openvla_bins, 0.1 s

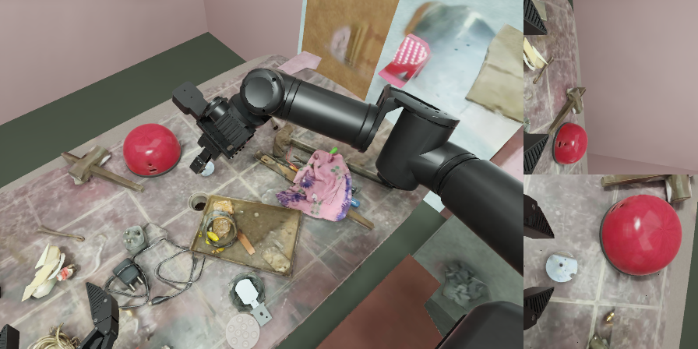R -137 -37 841, -33 27 91, 64 -64 42, 59. L -316 187 498, -50 -53 69, 86 -43 28, 108. Camera 752, 0 -56 -83

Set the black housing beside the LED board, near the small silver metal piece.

128 128 128 128 128 128 139 128 128 128 128 128 128 255
